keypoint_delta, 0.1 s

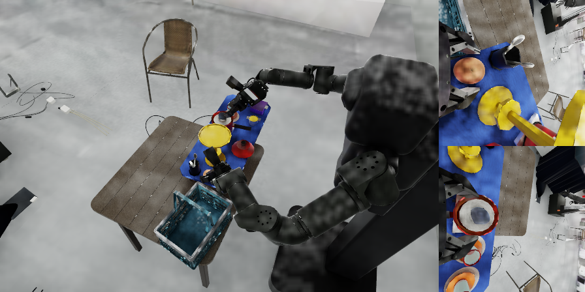R 40 910 1039, -64 75 19, 28 0 96, 76. L -56 1036 725, -42 74 52, 78 0 63, 68. Camera 1192, 0 75 66, 100 0 0

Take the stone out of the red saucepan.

R490512501499500496501501505 L500497499504500503497501497
